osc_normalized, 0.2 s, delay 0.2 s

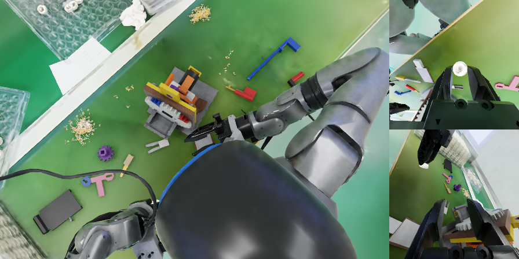R 155 -43 130, 42 86 -30, 76 -14 64, 36. L 120 109 71, -1 -24 -97, 54 82 -20, 23. Camera 91 14 765, 14 -13 -98, -69 -72 0

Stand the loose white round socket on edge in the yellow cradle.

[0.016, 0.102, 0.004, 0.061, -0.002, 0.037, 0.14, 0.051, -0.067, 0.061, -0.102, -0.067, 0.053, 1.00]
